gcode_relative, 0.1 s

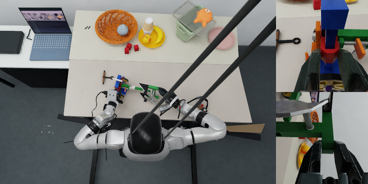R 267 -82 163, 68 73 -5, 2 4 100, 16. L 288 153 83, 91 -22 -35, -21 -97 6, 22. Camera -37 39 1046, 31 0 -95, 1 -100 1

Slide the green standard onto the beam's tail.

T1 G91 G1 X0.0 Y0.0 Z0.0 A0.0 B0.0 C0.0 S0.0
T2 G91 G1 X0.0 Y0.0 Z0.0 A0.0 B0.0 C0.0 S0.0
